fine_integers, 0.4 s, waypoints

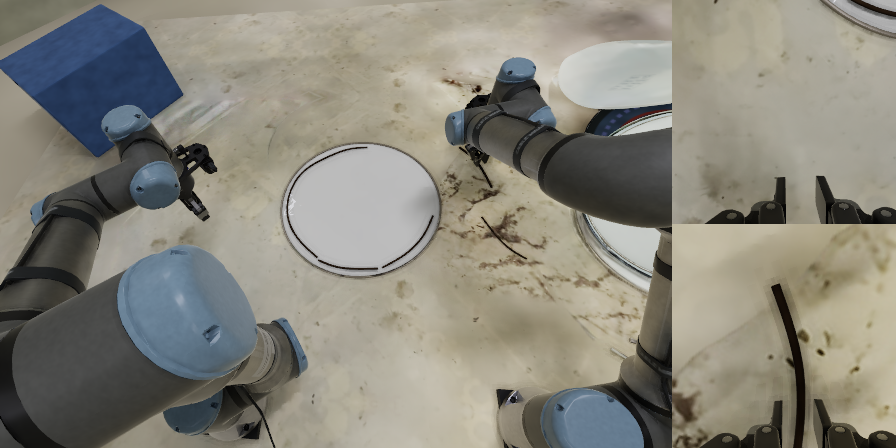R 700 -303 30, 0 0 -100, 39 -92 0, 24. L 415 454 170, 0 0 -100, -67 -74 0, 24. Camera -7 3 873, 49 12 -86, 7 -99 -10
69965,-30331,2977,30767,6307,-27,2434,41488,45419,17048,-29292,11304,37,2396

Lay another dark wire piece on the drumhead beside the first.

70320,-30508,1378,30757,6335,-26,2357,41477,46288,17069,-29320,11302,43,2379
